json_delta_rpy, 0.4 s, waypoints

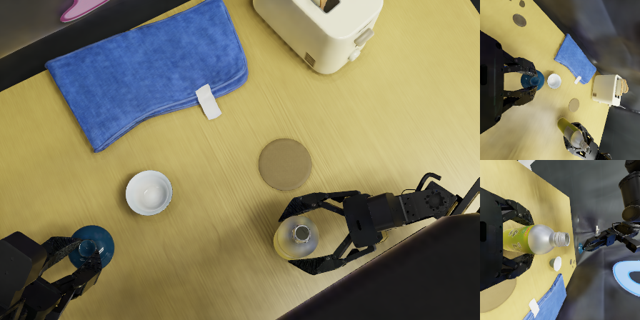R 179 -60 98, 23 87 -43, 97 -26 -1, 66. L 305 218 186, 29 -49 -82, -86 -50 0, 27. Camera 165 31 993, 19 -10 -98, -47 -88 0

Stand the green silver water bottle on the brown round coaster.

{"right": {"position": {"x": 143.8, "y": 61.0, "z": 11.0}, "rotation": {"roll": -11.3, "pitch": -12.4, "yaw": 3.5}, "grip": 0.58}, "left": {"position": {"x": -0.1, "y": -0.1, "z": 0.1}, "rotation": {"roll": 0.0, "pitch": -0.1, "yaw": -0.1}, "grip": 0.18}}
